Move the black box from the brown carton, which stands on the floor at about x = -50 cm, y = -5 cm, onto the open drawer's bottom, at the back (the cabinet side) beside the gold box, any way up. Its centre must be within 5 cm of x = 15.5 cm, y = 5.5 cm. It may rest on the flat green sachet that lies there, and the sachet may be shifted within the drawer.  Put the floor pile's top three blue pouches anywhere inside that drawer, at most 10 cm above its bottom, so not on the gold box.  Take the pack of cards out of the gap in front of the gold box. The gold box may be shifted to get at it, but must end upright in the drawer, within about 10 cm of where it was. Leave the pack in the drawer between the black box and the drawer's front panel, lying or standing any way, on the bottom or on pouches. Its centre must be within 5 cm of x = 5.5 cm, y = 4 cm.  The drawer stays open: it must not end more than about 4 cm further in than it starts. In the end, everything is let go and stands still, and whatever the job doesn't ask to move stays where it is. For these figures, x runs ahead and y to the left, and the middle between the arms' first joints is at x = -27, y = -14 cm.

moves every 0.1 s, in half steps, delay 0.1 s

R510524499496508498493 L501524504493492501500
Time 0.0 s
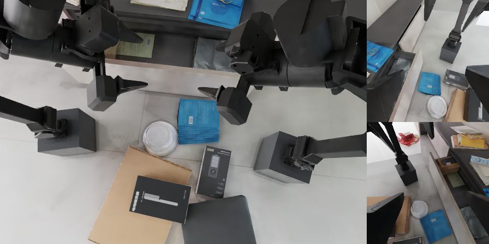C577 R511604298428563528536500593086 L480604301579560511514501401086

R517550499492516494494 L501546507486486499500
R530586498485530489489 L503582513475474498500
R540610498481540487491 L501604517466466497500
R544622497480546485484 L502620522460460499494
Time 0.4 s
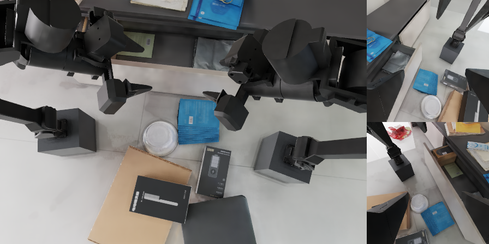C577 R517620297438570535553505585063 L480619303577562515530485406086

R544624497479548484494 L502620522459458498494
R546624496479548484482 L502622522458458496500
R547624497477548485500 L501624520458458496500
R547622497477548485482 L501624520459456498495
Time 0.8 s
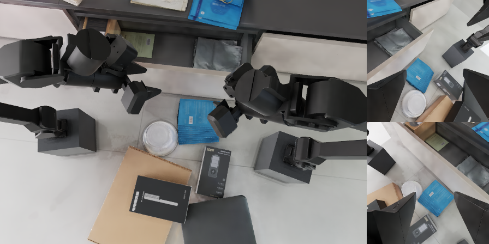C577 R526644296460582541578508562037 L480644307573565520555460426080

R546622496477548485500 L503622519459456498496
R547624494479548484481 L502622522458458496500
R546624493479546484500 L502622522458458496500
R545624494479546484482 L503622519459460498495
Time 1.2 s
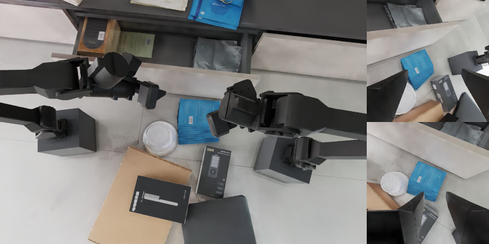C577 R536669295483591537595505531015 L480668311569569522571442460075

R546624496479546484500 L503624519462460498495
R540626498481540487488 L501624520467466498500
R535626502484534487500 L501624520473472499500
R523628509488524492491 L503620516483484498500
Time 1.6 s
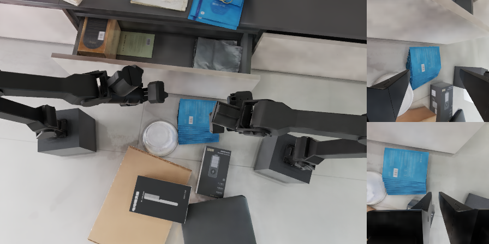C577 R543694294501596527600498503000 L480693315564574522576436493070

R517628517493516495500 L503616516492492499500
R508622522496506498500 L502588512
R502616524 L501562507
R497590518 L501530502
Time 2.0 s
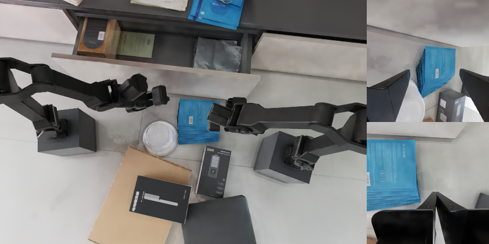C577 R546718298505597523600496495000 L480711317563574522576435498070

R499564508 L498510501
R500530503
R502512499
hold
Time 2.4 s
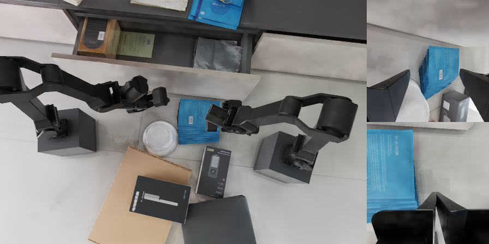C577 R545727299505597523600496496000 L480713317563574522577436498070

hold
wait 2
R498522501
R497544503
R498560501
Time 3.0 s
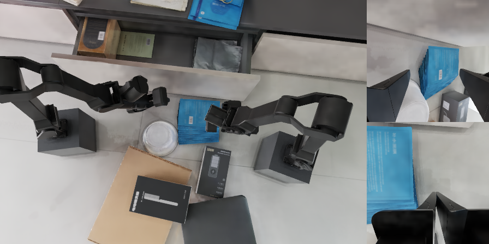C577 R545731300505597523600496496000 L480713317563574522576436498070

R500564500
R500550500
R500534500
R500516500
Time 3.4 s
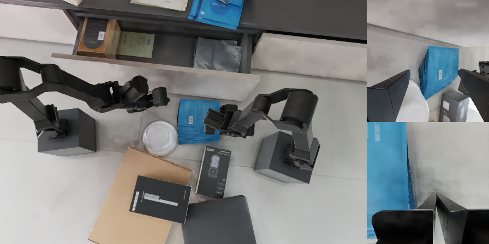C577 R545741299505597523600496496000 L480713317563574522576436498070

R499504498
R500500500
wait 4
R502502499
R503504500
R500504500
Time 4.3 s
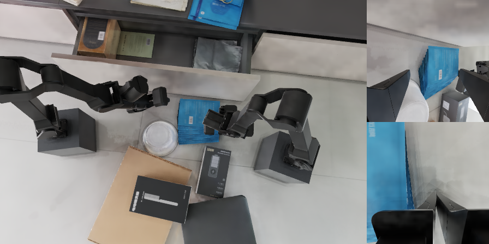C577 R545742300505597523600496496000 L480713317563574522576436498070

R500504500
R502506499
R500504500
R500504500
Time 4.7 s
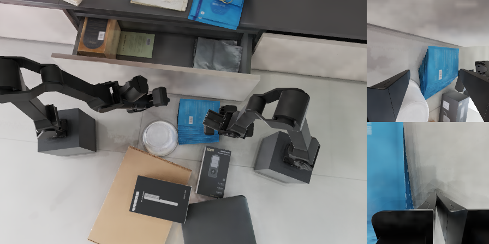C577 R545743299505597523600496496000 L480713317563574522576436498070

R500504500
R500504500
R500504500
R500506500
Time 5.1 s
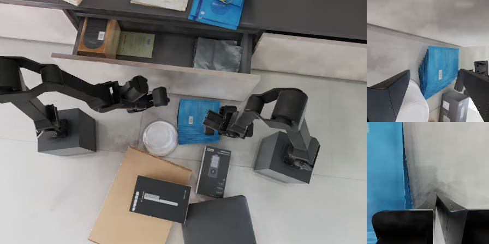C577 R545743299505597523600496496000 L480713317563574522576436498070

R500500500
hold
hold
R500498500
R500496500
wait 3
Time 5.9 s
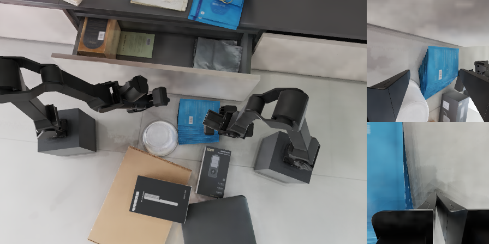C577 R545743300505597523600496496000 L480713317563574522576436498070

hold
R500484500
R499470498
R490466501
R489470499502500499500
R480474501
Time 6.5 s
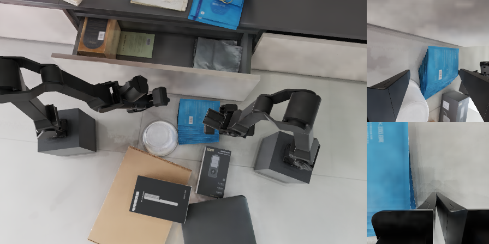C577 R544737299505597523600496496000 L480713317563574522576436498070

R479480500
R486490502
R494496502
hold
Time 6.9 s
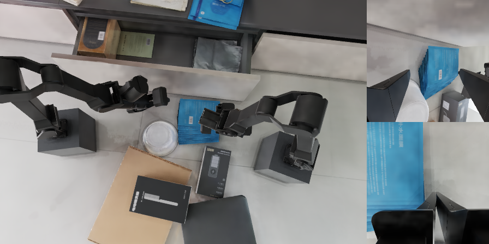C577 R541734300505597524600496496000 L480713317563574522576436498070

hold
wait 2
R487500500 L506520501
R477502501 L511540501
R471502509 L520564499
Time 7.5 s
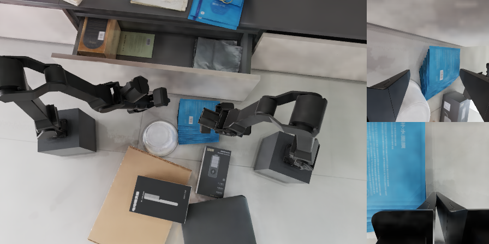C577 R539734300505597524600496496000 L481716317563574522576436498070

R469500513 L526580499
R469500516 L526572499
R467500517 L523558499
R472500516 L519544497
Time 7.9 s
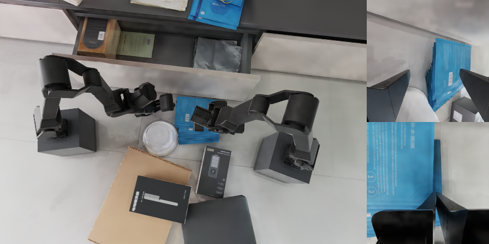C577 R533735302505597524600496496000 L486730317563574522576436497070

R472500516 L517538496
R484500508 L510522499
R494500505 L504506499
hold
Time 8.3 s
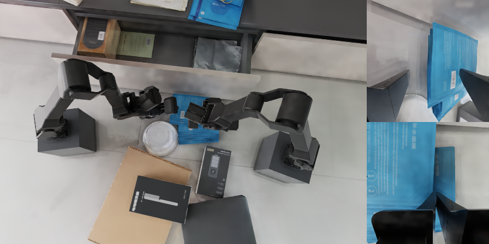C577 R529735304505597524600496496000 L488735317563574522576436497070

hold
hold
hold
L516502500500504500500
L533502502500508500500
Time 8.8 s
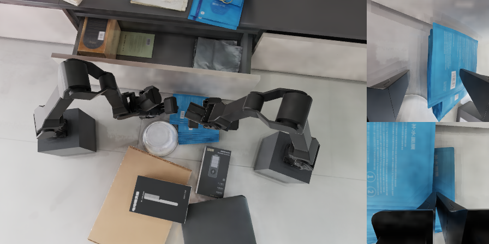C577 R530735305505597524600496496000 L489735317563574522576436497070

L540502501500508500500
L537502500500508500500
L520502502500504500495
L506502501500502500495
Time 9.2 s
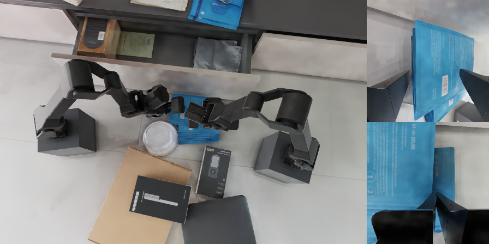C577 R530735305505597524600496496000 L496735317565574518576435494067

L499502498500500500490
L500502500500500500490
L497502500500500500490
L503498497500500500490
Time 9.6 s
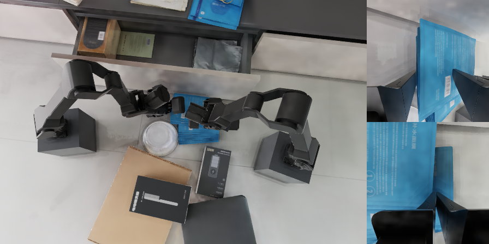C577 R530735304506597524600495496000 L495736317564574519576436494052

L502500499500500500490
L503498500500500500490
R496498501 L504496499500502497495
L500500500500500500490
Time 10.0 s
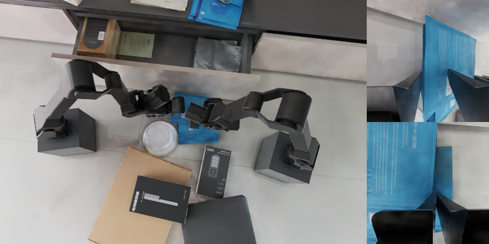C577 R530735304506597524600494496000 L495736318564575519577436494030

R496498501 L503498497500500500490
L498502501501500502495
L496504501500500500491
L496502501500500500490
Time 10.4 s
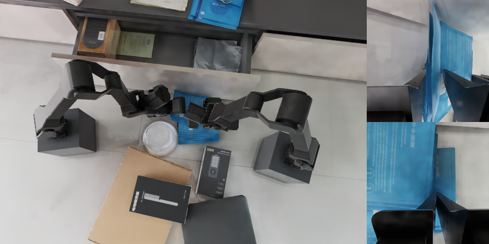C577 R529735305505597524600496496000 L496735317565574518576435493015

L497502500501498502493
L497502500500498503495
L500500500500500500495
L501500502499500498495
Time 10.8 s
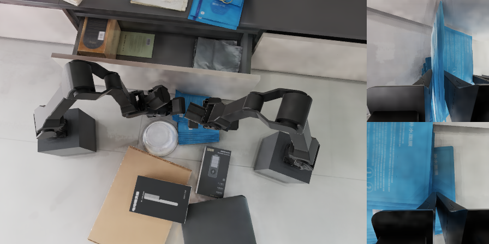C577 R529735304505597524600496496000 L495735317564574519576436493007

L500500500500500500495
L499500498500500500495
L500500500500500500505
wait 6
R512484498501502502514 L500482497
R522468495501500502506 L502464496
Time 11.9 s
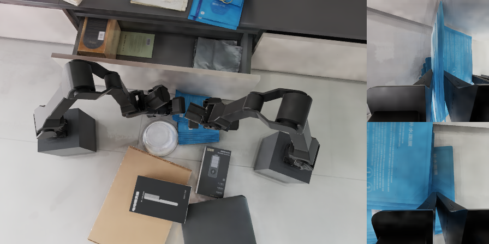C577 R530734304505597524600496496001 L495734317565574518576435493007

R530434486498500501511 L496442493
R530408480 L489430491
R520396455495500509522 L481414487
R513394434494500518510 L480402485500500497500
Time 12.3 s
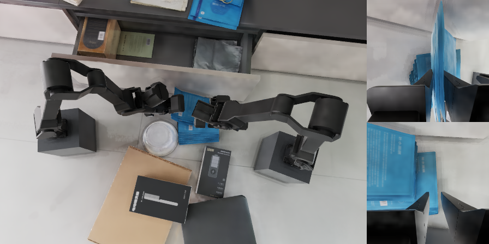C577 R536717300503597524600498496019 L494721315564574518576436493007

R502400418491500526520 L484390484499502493500
R499406412489500527510 L490382488498502488500
R491414406490500529516 L497378490498502486500
R484420399490500529506 L499380490498502486500
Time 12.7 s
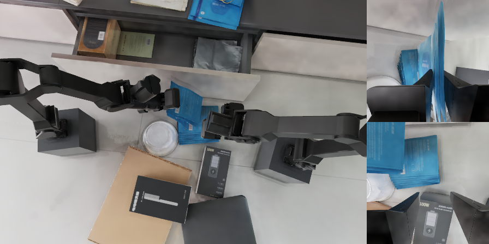C577 R535698282484597517598517495042 L492699313569570517572431493007

R466438393492500528508 L501408492498502488500
R453450388492500528500 L501434494498500491500
R447464390494498524500 L500468497
R446468394495498522500 L500488500
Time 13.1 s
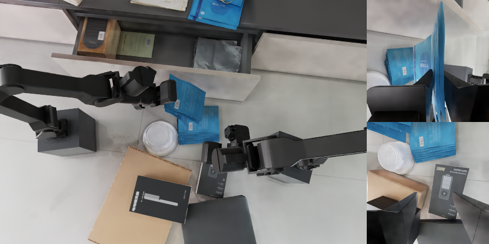C577 R527687260466593512594535494049 L492685311573566516568427493007

R456478419497498518500
R470484442497500513500
R487494475
R494498492
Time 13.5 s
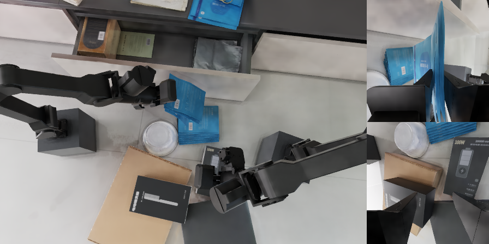C577 R521684248458590510590543494049 L492685311573566516568427493007

hold
hold
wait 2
L492474499497500500500
L483446498493500501500
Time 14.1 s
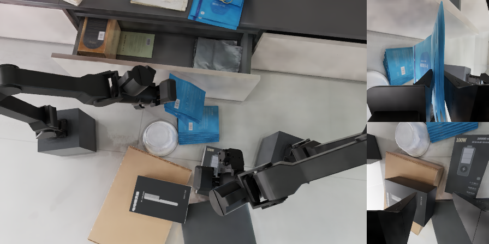C577 R520684248458590510590543494049 L491683311573566516568427494007

L474416503492500499500
L468402506493500498500
L462392516496500495500
L460388523
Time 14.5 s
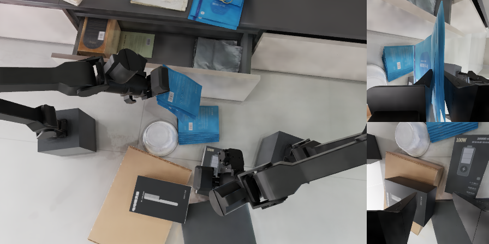C577 R520684248458590510590543494049 L486665313574566513566425498007

L462392545507500496500
L464398564513500497500
L471424590523500496500
L475446607530500496500
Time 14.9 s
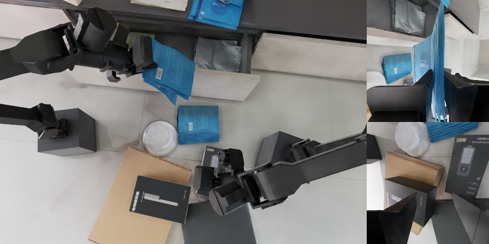C577 R520684248458590510590543494049 L479645325576563518564424492007

L481480612536500499500
L484502612537500500500
L492532593533500502500
L495554575527500501500
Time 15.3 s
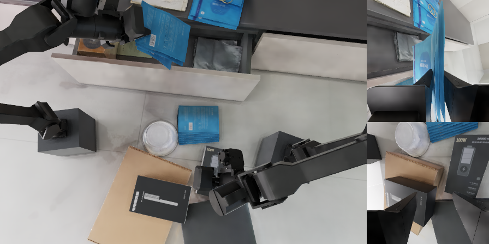C577 R520684248458590510590543494049 L475644348576556533564428473007

L506584545515500503500
L510602528509498505500
L528612524505498503500
L541614531505498503500
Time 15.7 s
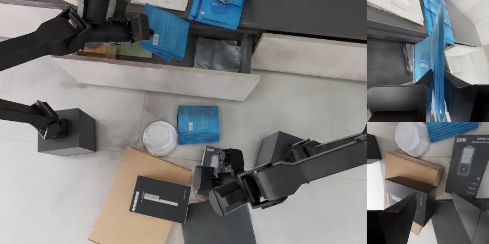C577 R520684248458590510590543494049 L478664355574555538566432469007

L558604529
L570596525500502497500
L589570517503506487500
L600548510505508478500
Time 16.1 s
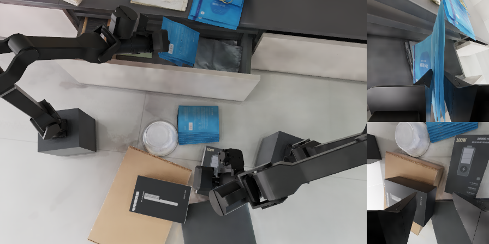C577 R521684248458590510590543494049 L491683360576553538565431467007

L604530497504508476500
L598524486500508479500
L589516491492506484500
L582508499486508483500
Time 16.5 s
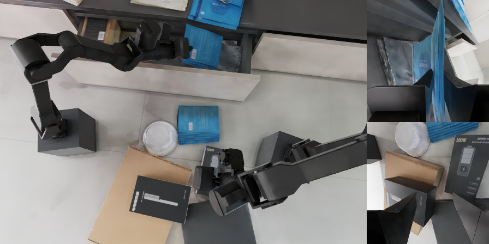C577 R521684248458590510590543494049 L511689358585541533552423463007

L564502504488504489500
L550502500492502496500
L528524505491498508500
L514542514489496515500
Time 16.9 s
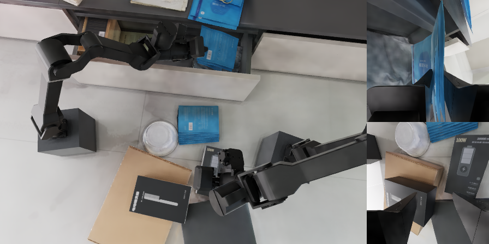C577 R521684248458590510590543494049 L522690359587540529549419468007

L497568518484494521500
L489580515481494524500
L482584515476496528500
L479582515473496527500
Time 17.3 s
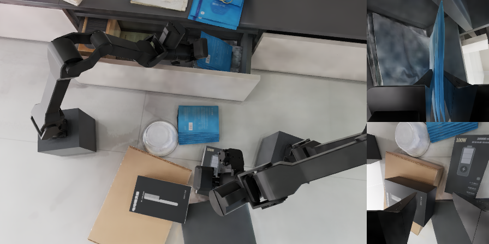C577 R520684248458590510590543494049 L519705362577558526563425481007

L479570509479498525500
L477564504485498523500
L483546498488498517500
L489532496490500513500
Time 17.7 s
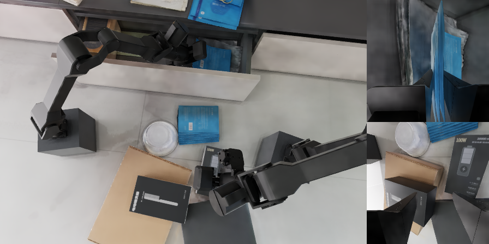C577 R520684248458590510590543494049 L515717363567571519574433491007

L495518497494500508500
L497508497
L497504500498500501528
L497504500498500501528
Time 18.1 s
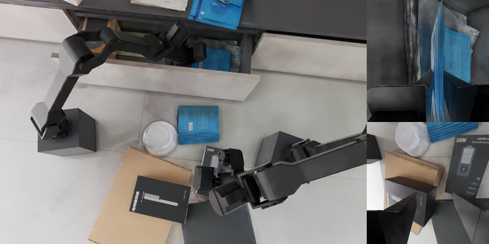C577 R520684248458590510590543494049 L515719363565574517576435492017

L497504500500500500518
hold
hold
hold
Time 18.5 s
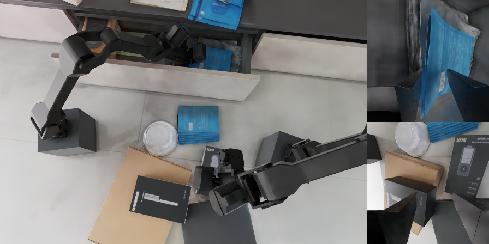C577 R520684248458590510590543494049 L514720362565574517576435492034

hold
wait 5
L480496501
L457492502
L444478502502498506500
